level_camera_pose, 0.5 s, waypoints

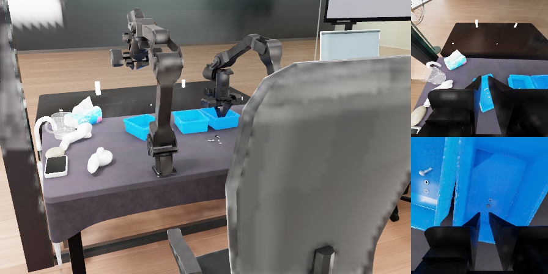R 70 477 1515, -2 100 2, 79 1 62, 15. L -265 242 1385, -29 64 71, 93 1 37, 12. Camera 521, 0 35 94, 100 0 0
R518619629498600502579501562015 L434561596471564571593501537012

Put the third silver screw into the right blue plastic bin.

R516605620491599508579502562016 L434560596471564571593501537012
